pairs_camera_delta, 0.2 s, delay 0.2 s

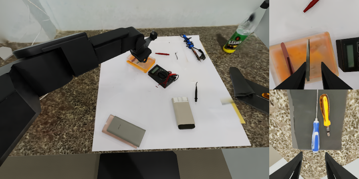R 700 65 457, -16 38 91, 58 -71 40, 44. L 45 -159 627, 28 27 92, 62 68 -39, 28. Base. Camera 516, 0 -50 -87

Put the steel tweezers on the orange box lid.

R: position x=+0 y=+0 z=+0 grip=+1 | L: position x=-17 y=-10 z=-44 rotation rx=-0.6 ry=+0.2 rz=-0.1 grip=+1
